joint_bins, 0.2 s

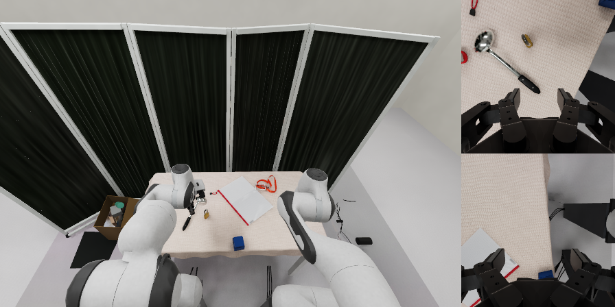R joints -1 -40 0 -153 -1 113 46, 331 -254 306, 0 -1 -100, -100 1 0, 85. L joints 4 -22 -3 -154 -2 131 22, 388 258 218, 0 0 -100, -90 -44 0, 50. Camera -106 30 1158, 70 3 -71, 7 -100 2

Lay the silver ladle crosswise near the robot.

128 128 128 128 128 128 128 255 133 148 124 134 129 143 103 126
